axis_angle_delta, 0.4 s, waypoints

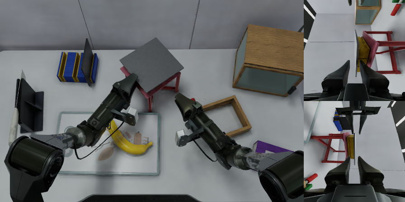R 379 -61 186, 80 59 -5, 4 3 100, 19. L 440 81 188, 82 -57 -2, -1 1 -100, 27. Camera 5 4 999, 41 2 -91, 2 -100 -2

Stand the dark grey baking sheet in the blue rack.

right rotation: -0.96 -0.27 0.01 0.2; gripper: 2.0
left position: 0.6 -0.4 -0.3; rotation: -0.97 0.02 0.24 0.2; gripper: 2.2
